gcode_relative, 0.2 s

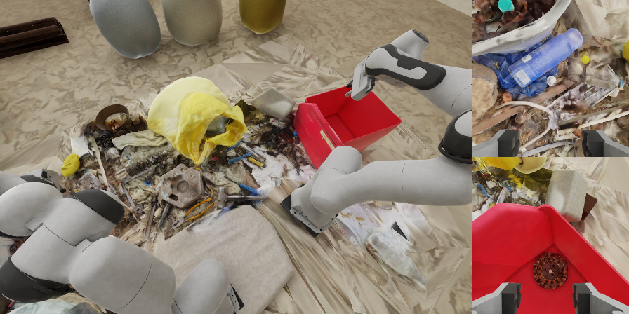R 247 -712 399, 28 18 -94, 53 -85 -1, 43. L 653 580 234, 10 -3 -99, 95 -30 10, 49. Camera 35 117 1051, 35 -27 -90, -61 -79 0

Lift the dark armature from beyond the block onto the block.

T1 G91 G1 X0.7 Y-0.1 Z0.0 A0.0 B0.2 C0.0 S42.7
T2 G91 G1 X1.6 Y-28.6 Z-4.8 A-1.2 B1.4 C-0.3 S53.2
